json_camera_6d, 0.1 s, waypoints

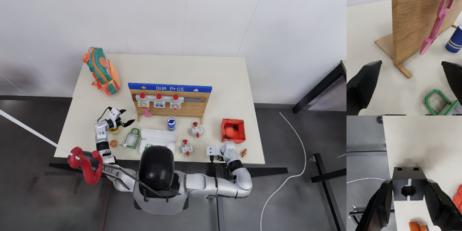R 262 228 1059, -2 45 89, 6 -89 46, 36. L -253 1 1081, 72 -37 59, 66 62 -42, 81. Camera 1069, 1 -46 -89
{"right": {"position": [0.262, 0.228, 1.059], "rotation": [-0.998, -0.063, 0.013, 0.062, -0.888, 0.455], "gripper": 0.036}, "left": {"position": [-0.253, 0.001, 1.081], "rotation": [0.214, -0.689, -0.692, 0.661, 0.624, -0.416], "gripper": 0.081}}

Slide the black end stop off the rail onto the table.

{"right": {"position": [0.263, 0.231, 1.064], "rotation": [-0.998, -0.055, 0.013, 0.055, -0.888, 0.457], "gripper": 0.000}, "left": {"position": [-0.253, 0.001, 1.081], "rotation": [0.214, -0.689, -0.692, 0.661, 0.624, -0.417], "gripper": 0.081}}
